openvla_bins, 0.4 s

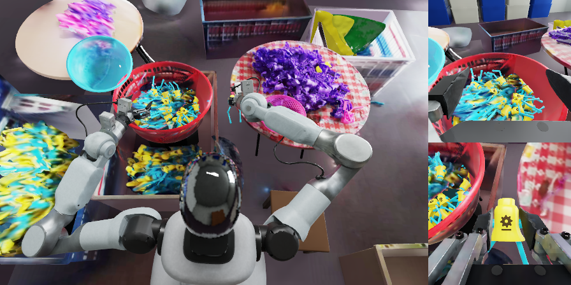R 91 -213 1167, -19 -26 95, 98 -14 15, 33. L -310 -192 1038, 31 -69 66, 95 30 -12, 92. Camera 1044, 2 -47 -88

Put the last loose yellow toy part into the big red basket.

82 123 134 132 117 104 0 128 128 128 128 128 128 255
